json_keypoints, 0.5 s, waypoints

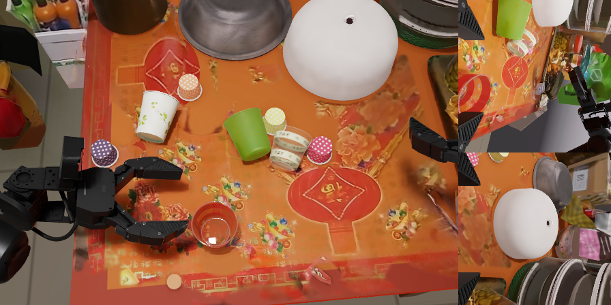R 482 -344 149, 78 22 -58, 27 -96 0, 108. L 386 71 83, 1 -95 -30, -97 -7 21, 94. Camera 152 23 782, 41 -4 -91, -9 -100 0
{"right": {"points": [388.0, -370.3, 218.3, 464.9, -282.1, 149.0, 499.5, -405.1, 148.7]}, "left": {"points": [385.5, 185.9, 119.1, 330.7, 67.2, 95.5, 441.5, 75.5, 71.1]}}

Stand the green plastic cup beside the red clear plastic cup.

{"left": {"points": [400.1, 142.9, 159.1, 387.2, 14.6, 127.4, 468.2, 70.7, 70.9]}}
